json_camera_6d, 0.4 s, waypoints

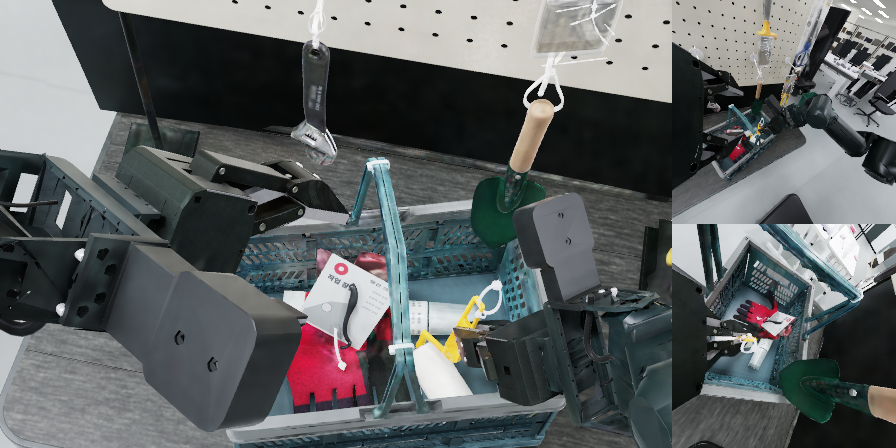R 122 104 847, -45 1 89, 85 -29 43, 6. L -20 21 536, 64 10 76, -38 90 20, 60. Camera 911, 0 -52 -86
{"right": {"position": [0.122, 0.104, 0.847], "rotation": [-0.263, -0.957, -0.124, 0.853, -0.290, 0.435], "gripper": 0.006}, "left": {"position": [-0.020, 0.021, 0.536], "rotation": [0.667, 0.418, -0.616, -0.382, 0.903, 0.199], "gripper": 0.060}}

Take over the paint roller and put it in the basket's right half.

{"right": {"position": [0.124, 0.107, 0.853], "rotation": [-0.267, -0.957, -0.111, 0.854, -0.288, 0.433], "gripper": 0.000}, "left": {"position": [-0.020, 0.021, 0.536], "rotation": [0.669, 0.417, -0.615, -0.380, 0.903, 0.199], "gripper": 0.060}}
